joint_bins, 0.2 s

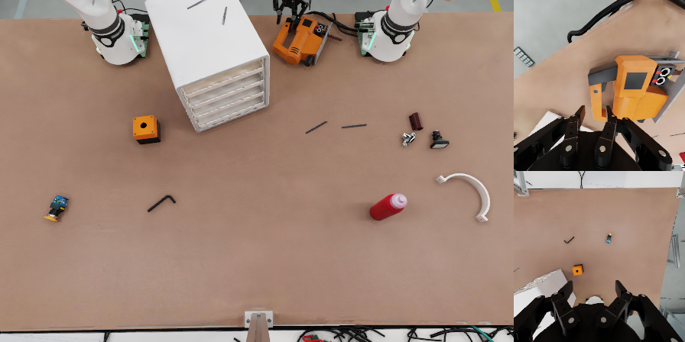R joints 0 2 -4 -82 0 79 -5, 528 -564 512, -8 1 -100, 0 -100 -1, 89. L joints -46 6 -63 -153 60 145 44, -74 124 83, 37 -19 -91, 43 90 -2, 47. Camera 868 15 1010, -34 -1 -94, 1 100 -1

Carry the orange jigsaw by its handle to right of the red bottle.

128 128 128 128 128 128 128 255 122 139 138 131 143 125 119 136
